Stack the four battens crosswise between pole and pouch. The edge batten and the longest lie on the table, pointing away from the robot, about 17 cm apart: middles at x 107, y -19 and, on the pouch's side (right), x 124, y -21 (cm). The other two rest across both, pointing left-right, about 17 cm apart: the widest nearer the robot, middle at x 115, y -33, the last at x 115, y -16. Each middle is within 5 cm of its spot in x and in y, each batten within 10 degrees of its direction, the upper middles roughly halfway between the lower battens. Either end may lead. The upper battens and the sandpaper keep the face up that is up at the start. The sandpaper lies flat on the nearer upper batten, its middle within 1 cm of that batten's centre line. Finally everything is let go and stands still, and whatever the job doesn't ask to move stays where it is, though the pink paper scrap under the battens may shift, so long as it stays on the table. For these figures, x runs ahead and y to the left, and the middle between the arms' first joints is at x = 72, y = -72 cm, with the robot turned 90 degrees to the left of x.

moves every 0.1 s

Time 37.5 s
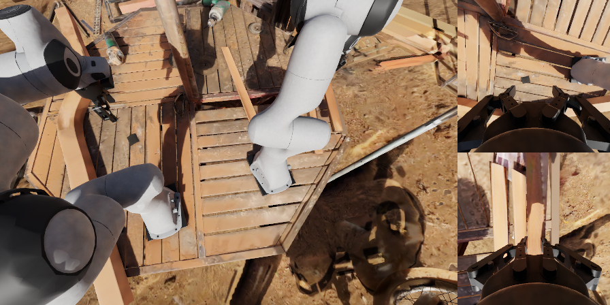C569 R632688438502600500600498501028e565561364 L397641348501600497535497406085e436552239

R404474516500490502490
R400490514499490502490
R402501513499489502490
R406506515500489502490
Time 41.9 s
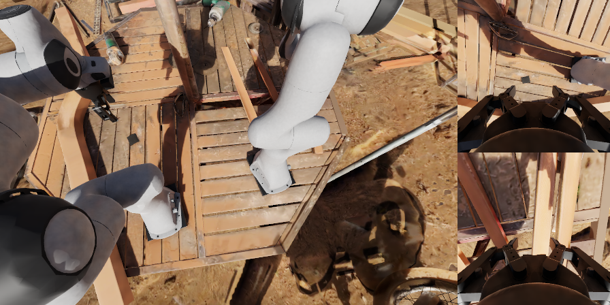C569 R600699426501600501600499494073e558555355 L397641348501600497535497406085e436552239

R520527461500507500500
R506531476500504500500
R496529487
R492526492
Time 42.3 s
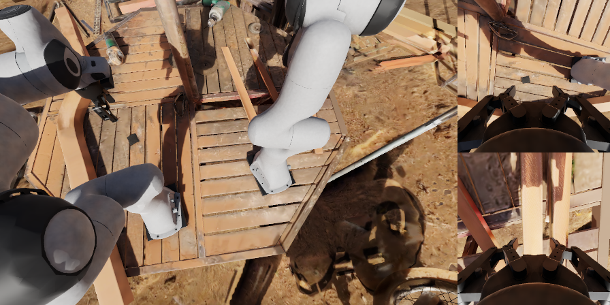C569 R604706419501600502599499489073e561556358 L397641348501600497535497406085e436552239

R493517494
R495509495
R497503496
R498499497
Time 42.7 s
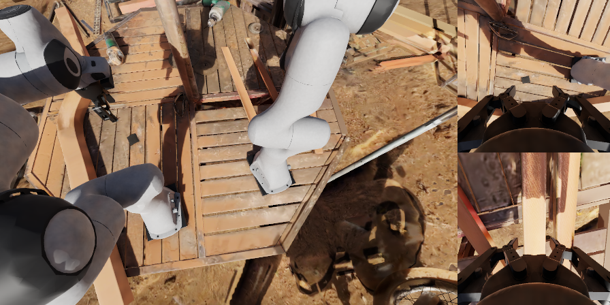C569 R603710418501600501599499489073e561558361 L397641348501600497535497406085e436552239

R498499497
R497499497
R497499497
R497499497
R497499497
R498499497
R498498498
R499498499
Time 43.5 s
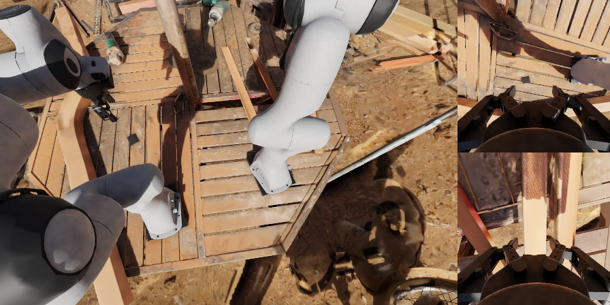C569 R603710418501600501599499489073e561558361 L397641348501600497535497406085e436552239

R499497500
R499497500
R499498500
hold
hold
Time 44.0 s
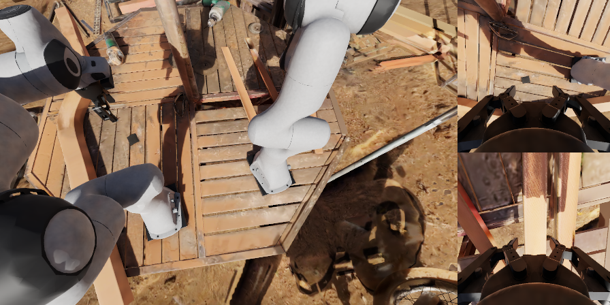C569 R603710418501600501599499489073e561558360 L397641348501600497535497406085e436552239

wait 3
R501503500
R501506500
R501509500
R502512501
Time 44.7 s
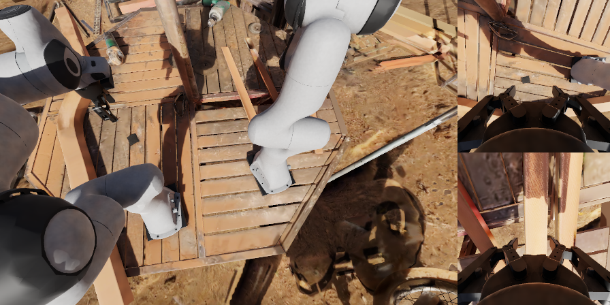C569 R602710417500600501599500489073e561558360 L397641348501600497535497406085e436552239

R503515501
R504517502
R504515501
R504513501
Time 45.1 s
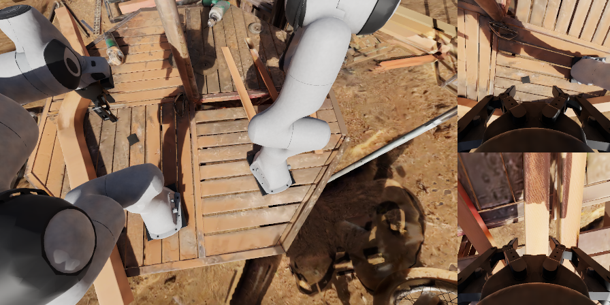C569 R602712417500600502599500489073e562559361 L397641348501600497535497406085e436552239

R505510502499500500460
R507509502499500500460
R507508503499500500460
R505508503499500500460
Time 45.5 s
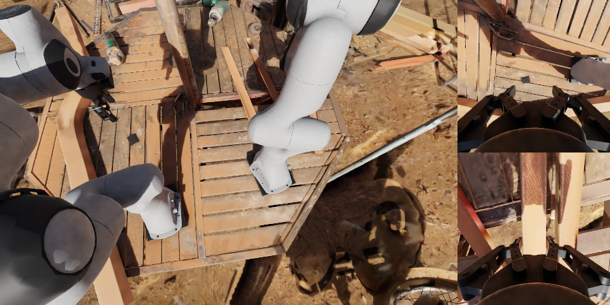C569 R603712416500600502599500489053e563559361 L397641348501600497535497406085e436552239

R502509503499500500460
R502509503499500500460
R502502503499500500460
R502494503
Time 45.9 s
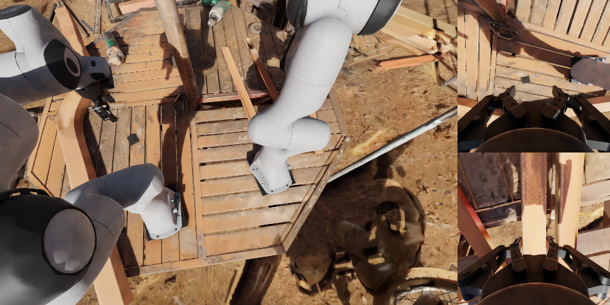C569 R603712416500600502599501489053e563559361 L397641348501600497535497406085e436552239

R502484503
R502474503
R501470503
R500469502
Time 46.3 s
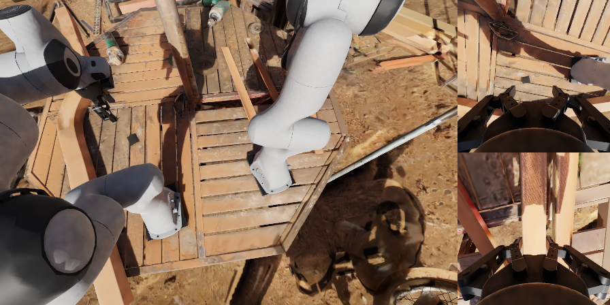C569 R604708417500600502600500491053e562557358 L397641348501600497535497406085e436552239

R499477501
R498485499
R498491498
R499495497497501499490
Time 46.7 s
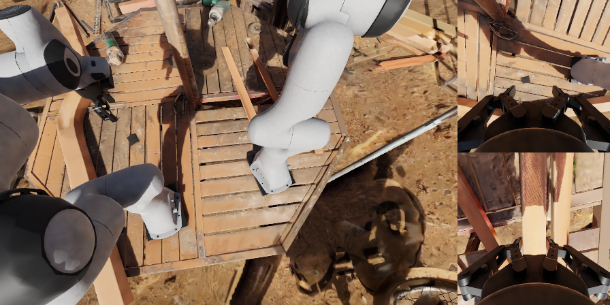C569 R603704418499600503600501491053e561555355 L397641348501600497535497406085e436552239

R500495498497501499490
R500495499
R500495500
R501495501
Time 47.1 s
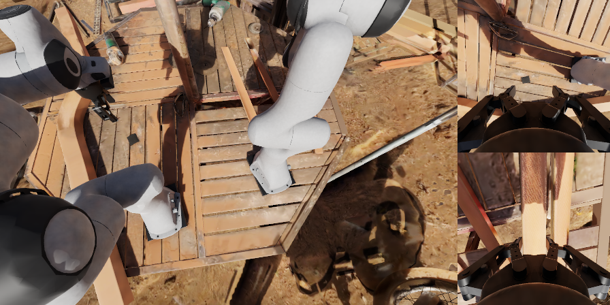C569 R603703417500600501600500490053e561555354 L397641348501600497535497406085e436552239

R501497502
R501499502
hold
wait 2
R487495503500508500490
